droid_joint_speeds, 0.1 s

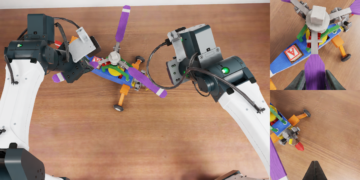R joints 24 84 81 -53 1 1, 346 -101 257, 53 21 -82, 37 -93 0, 0. L joints -2 95 86 -61 29 53, 370 157 221, 30 -49 -82, -86 -50 -1, 25. Camera 24 20 904, 36 0 -93, -3 -100 -1

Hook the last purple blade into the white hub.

[0.00, 0.00, 0.00, 0.00, 0.00, 0.00, 1.00, 0.02, 0.01, 0.01, -0.01, 0.03, 0.03, 1.00]
